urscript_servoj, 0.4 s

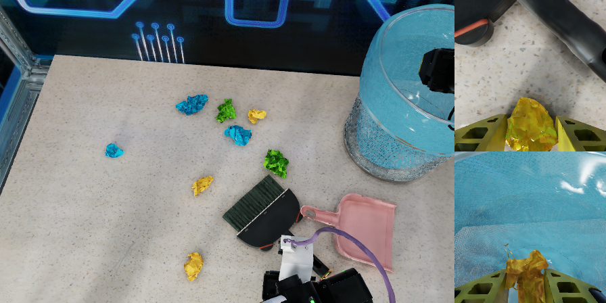R joints -3 135 144 -50 0 0, 623 -334 247, 76 -2 -65, -4 -100 -1, 23. L joints -63 132 103 -51 -17 -62, 258 -102 22, 34 -1 -94, -1 -100 1, 34. Camera 167 7 759, 44 3 -90, 9 -100 1
servoj([-0.0480, 2.3628, 2.5196, -0.8643, -0.0043, -0.0087]) # right
rq_move(192) # right
servoj([-1.1031, 2.2992, 1.7919, -0.8842, -0.2938, -1.0814]) # left
rq_move(161) # left

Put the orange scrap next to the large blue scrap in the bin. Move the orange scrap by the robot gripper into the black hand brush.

servoj([-0.0506, 2.3637, 2.5081, -0.8569, 0.0110, -0.0093]) # right
rq_move(203) # right
servoj([-1.0956, 2.3059, 1.7816, -0.8862, -0.2959, -1.0792]) # left
rq_move(172) # left
